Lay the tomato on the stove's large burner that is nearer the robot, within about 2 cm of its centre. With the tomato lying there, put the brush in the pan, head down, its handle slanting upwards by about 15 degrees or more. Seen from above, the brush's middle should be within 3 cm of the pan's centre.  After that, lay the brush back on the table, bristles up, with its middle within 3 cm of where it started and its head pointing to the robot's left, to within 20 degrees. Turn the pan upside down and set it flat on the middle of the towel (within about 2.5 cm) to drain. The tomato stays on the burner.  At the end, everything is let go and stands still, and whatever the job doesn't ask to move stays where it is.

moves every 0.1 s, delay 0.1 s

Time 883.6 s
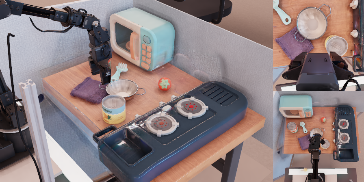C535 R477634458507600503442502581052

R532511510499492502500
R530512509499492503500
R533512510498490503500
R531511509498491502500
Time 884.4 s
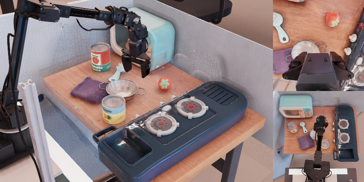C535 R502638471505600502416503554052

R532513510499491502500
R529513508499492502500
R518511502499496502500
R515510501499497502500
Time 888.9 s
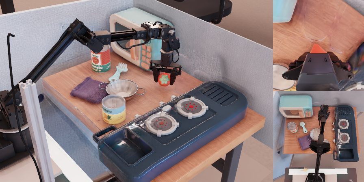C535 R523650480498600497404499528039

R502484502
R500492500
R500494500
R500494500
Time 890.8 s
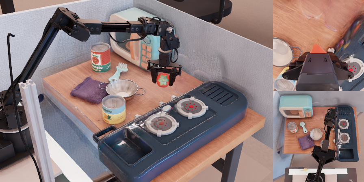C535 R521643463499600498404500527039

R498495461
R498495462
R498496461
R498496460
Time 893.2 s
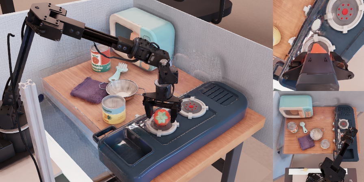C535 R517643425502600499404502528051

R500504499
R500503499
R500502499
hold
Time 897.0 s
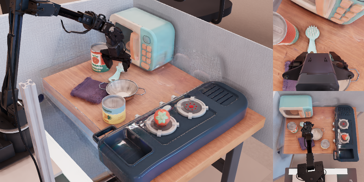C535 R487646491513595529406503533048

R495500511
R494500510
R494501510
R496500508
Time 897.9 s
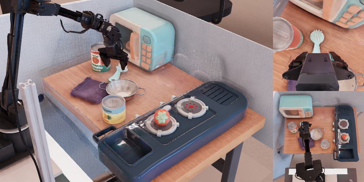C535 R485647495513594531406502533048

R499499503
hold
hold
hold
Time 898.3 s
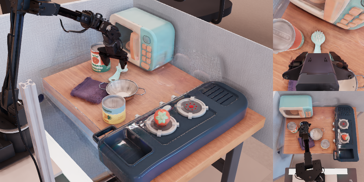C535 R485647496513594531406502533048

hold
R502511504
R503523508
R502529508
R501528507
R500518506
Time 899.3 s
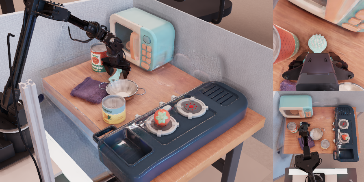C535 R487658500514594531406503534044

R499500500500499500488
R499500500500499500488
R499500500500500500488
R500499501500500500488
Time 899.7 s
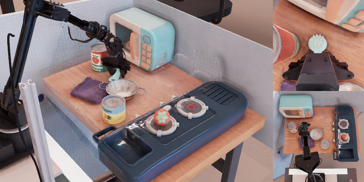C535 R487658500514594531406503534027

R500500500500500500488
R500500500500500500489
R500500500500500500489
R500500500500500500494
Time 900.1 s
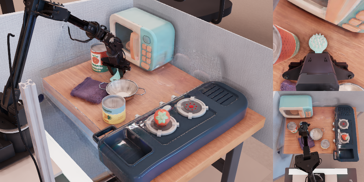C535 R486658500514594531406503534020

R500500500500500500494
R500488496500500500494
R500477491500500500504
R501470488
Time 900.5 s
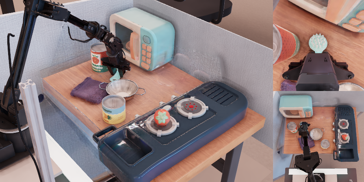C535 R486658500513594531406503533020

R504465488
R504476493
R504488495
R503496496
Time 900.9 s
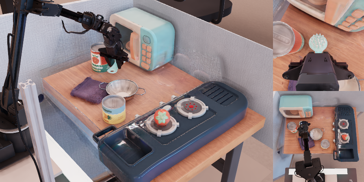C535 R485649498513594532406502533020

R503496497
R503496497
R503497497
R502497498
R501498498
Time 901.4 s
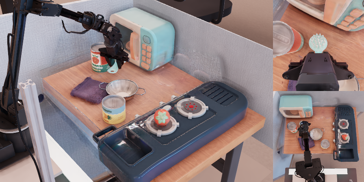C535 R485648497513594532406502534020

hold
hold
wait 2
R502499491497493500500
R504498483494485500500
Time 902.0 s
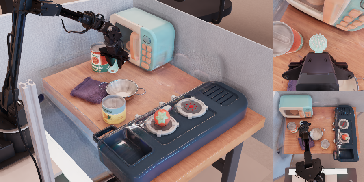C535 R485648497513594531405503531020

R507496479493485500500
R507496478493485500500
R506495479493484499500
R506495479493484499500
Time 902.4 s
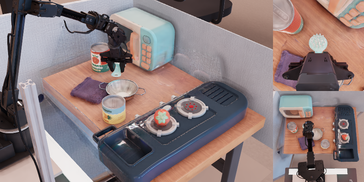C535 R487647489505597523400504506020

R507495479493484499500
R507496478493484499500
R508496478493484498500
R507495479492484499500
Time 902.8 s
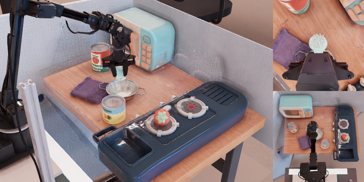C535 R490645481501599514402504480020

R506495479492484499500
R507496480493484499500
R507502479493484499500
R507508480493486498500
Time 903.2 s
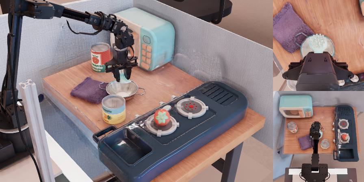C535 R492644473500600504410502456020

R505507488496492499500
R502510495498497500500
R501514499
R501514499
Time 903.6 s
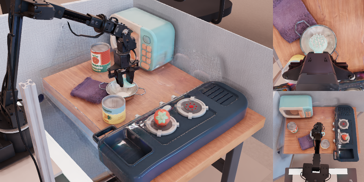C535 R494645469502600500415502447020

R500515499499498500500
R500513499
R501512499
R501512499
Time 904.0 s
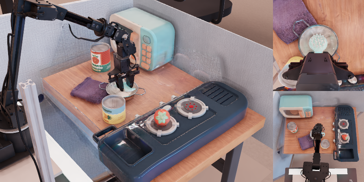C535 R494649469503600500416502446020

R500512499
R500510499
R501507499
R501505499
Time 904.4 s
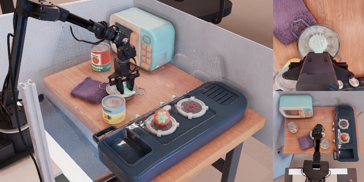C535 R494651469502600499416502446020

R501504500
R501504500
R501504500
R500503500
R500502500
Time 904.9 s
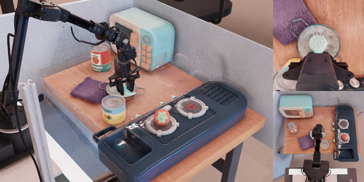C535 R494652469502600499416501446020

hold
hold
hold
hold
R500500500500500500516
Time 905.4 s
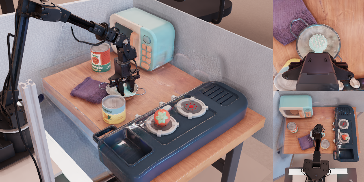C535 R494653469502600499416501446020

R499501500499500500516
R500500500500500500511
hold
hold
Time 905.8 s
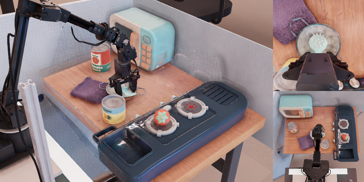C535 R494653468503600498416501445036

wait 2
R499489502496500498500
R499477504492500496500
R498479506488499493500
R497485511486498490500
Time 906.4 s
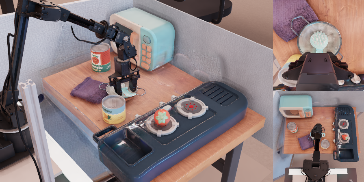C535 R494650467504599489415498447036

R495491510484498490500
R496494509484498491500
R496497507491498495500
R496501504497498499500
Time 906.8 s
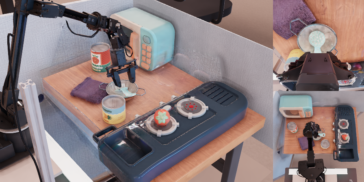C535 R494646470518594470415499447036

hold
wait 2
R501508497
R503518493
R503521491
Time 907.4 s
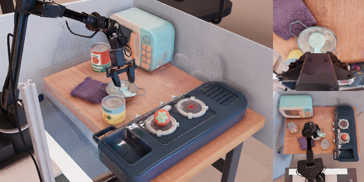C535 R494647470519593469416500445036

R502517490
R503510493
R503507494
R502504496500501500494
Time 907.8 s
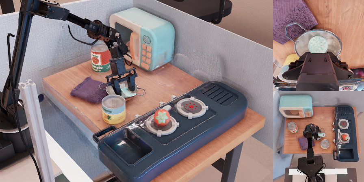C535 R494653469519593469417499444036

R501502497500501500494
R501501498500501500488
R501501498500501500488
R501501498500501500488
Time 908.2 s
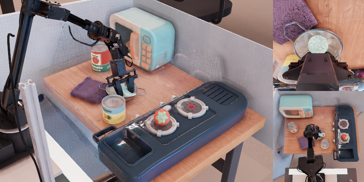C535 R494653468519593469417499445024

R501501498500501500488
R500501498500500500494
R501500499500500500494
R500487500500500500494
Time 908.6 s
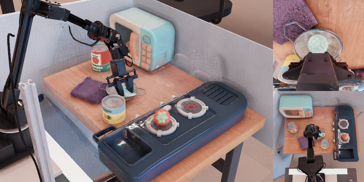C535 R494653468519593469417499445021

R500475502500500500504
R499467503
R501461506
R501473506
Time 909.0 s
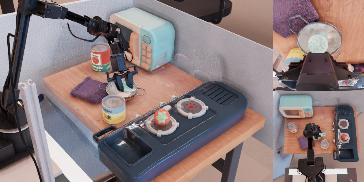C535 R494647467519592465416496445021

R499487505
R497495503
R498495503
R498495503
R497495503
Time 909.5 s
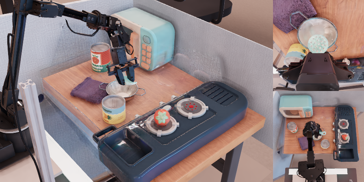C535 R495643468520592466416498445021

R498496502
R499497502
hold
hold
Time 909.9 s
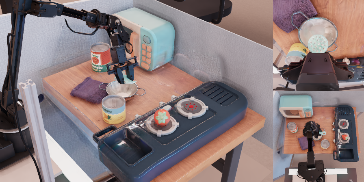C535 R495642468519592467416498446021

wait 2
R498503515504498503500
R497506530509496506500
R497507527507495505500
R495511528506495506500
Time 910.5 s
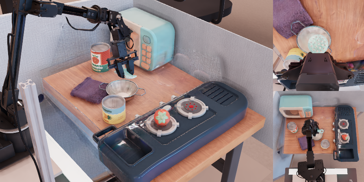C535 R494641474517596476418500443021

R495513533508494507500
R496512527506495505500
R495513528506495506500
R495513534509494507500
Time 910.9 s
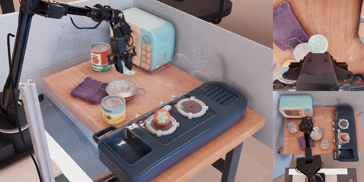C535 R493643485510599487422500438021

R496512528507496505500
R496519520504497504500
R497524517503497503500
R498525514502497503500
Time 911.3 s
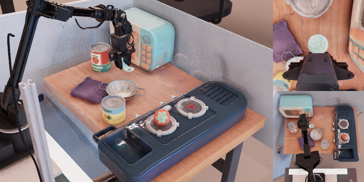C535 R492647495504600497425501434021

R497519509501498503500
R498517504
R499517502
R499517501
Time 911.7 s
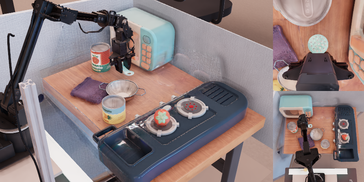C535 R492652499502600500426501432021

R498516500
R499514501
R498514500
R498515500
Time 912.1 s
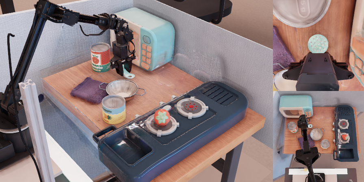C535 R492655499502600500426502432021

R498513500
R497511500499499501526
R498508500500499501526
R498507499500500501517
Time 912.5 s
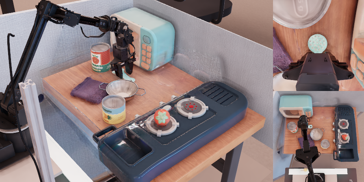C535 R492657500502600501427502432037

R498508499
R498507499
R498505499
R499503500
